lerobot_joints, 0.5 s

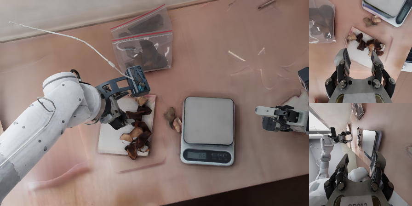R joints -102 -51 101 -94 15 2 69, 396 -252 113, 45 82 -36, -8 -37 -93, 67. L joints 15 -63 13 -70 20 -34 -31, 484 62 82, 6 -49 -87, -98 -18 3, 63. Camera 137 64 1297, 28 -6 -96, -21 -98 0
{"right_j1.pos": -101.5, "right_j2.pos": -50.9, "right_j3.pos": 101.3, "right_j4.pos": -93.5, "right_j5.pos": 15.3, "right_j6.pos": 2.2, "right_j7.pos": 69.3, "right_grip.pos": 53, "left_j1.pos": 15.3, "left_j2.pos": -62.8, "left_j3.pos": 12.8, "left_j4.pos": -70.0, "left_j5.pos": 20.4, "left_j6.pos": -34.0, "left_j7.pos": -31.1, "left_grip.pos": 50}

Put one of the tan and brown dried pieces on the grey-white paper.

{"right_j1.pos": -101.5, "right_j2.pos": -50.9, "right_j3.pos": 101.3, "right_j4.pos": -93.5, "right_j5.pos": 15.3, "right_j6.pos": 2.2, "right_j7.pos": 69.3, "right_grip.pos": 54, "left_j1.pos": 13.9, "left_j2.pos": -72.7, "left_j3.pos": 8.3, "left_j4.pos": -71.7, "left_j5.pos": -3.7, "left_j6.pos": 11.0, "left_j7.pos": -57.2, "left_grip.pos": 38}
